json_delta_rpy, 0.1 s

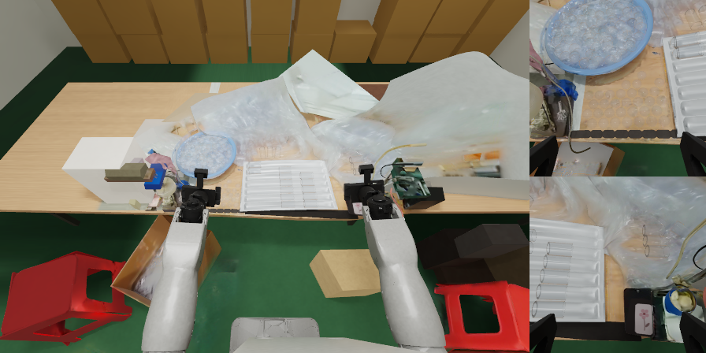R 605 -303 353, 80 -11 -60, 0 -98 18, 89. L 590 296 340, 77 10 -63, 0 -99 -15, 89. Base. Camera 159 59 1064, 56 0 -83, 0 -100 0

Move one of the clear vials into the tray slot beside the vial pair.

{"base": {"forward": 4.8, "left": 1.7, "turn_left": 0.0}}
